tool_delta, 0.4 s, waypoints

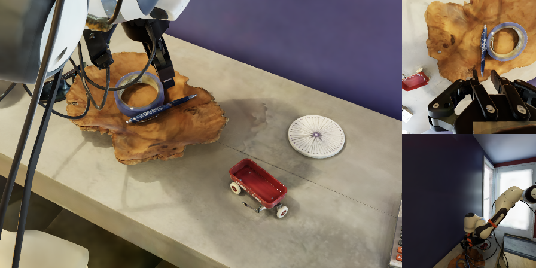R -64 740 813, 20 98 6, -32 1 95, 33. Camera 862, 0 74 67, 100 0 0

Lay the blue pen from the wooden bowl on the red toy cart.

R503511580498501499492
